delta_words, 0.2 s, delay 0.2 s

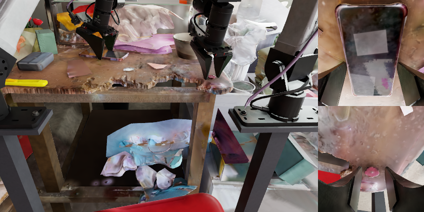R 170 258 651, -7 97 22, 93 -1 36, 39. L -200 258 833, -30 95 7, 25 1 97, 86. Camera 274, 2 51 86, 100 -3 0

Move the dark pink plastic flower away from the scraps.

R left 7 up 64 away 1 cw 1 tipleft 1 open 5 L left 5 up 65 near 5 tipaway 1 cw 1 close 2
